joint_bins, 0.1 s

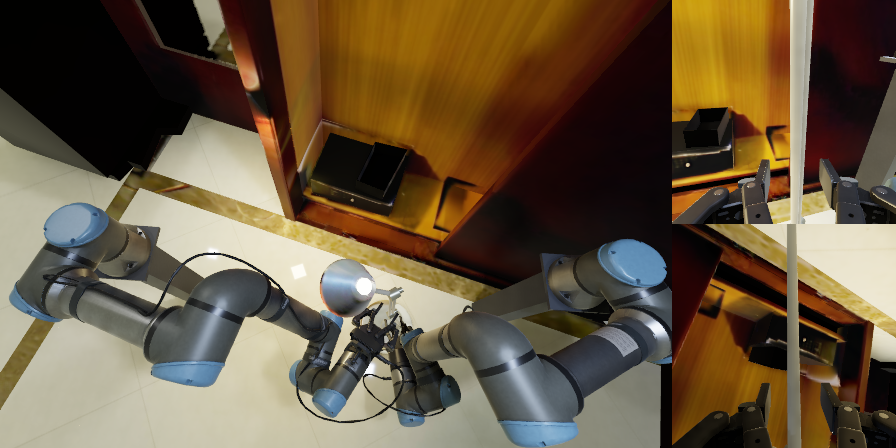R joints -155 -14 97 -134 208 -65, -106 -178 280, 91 11 -40, -23 94 -26, 48. L joints -196 -166 -72 11 156 -50, -105 -129 482, 80 -53 -27, -53 -84 10, 48. Camera -262 27 1545, 37 1 -93, 7 -100 1

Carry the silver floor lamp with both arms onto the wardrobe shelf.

127 129 128 126 128 127 98 129 128 128 130 127 130 96
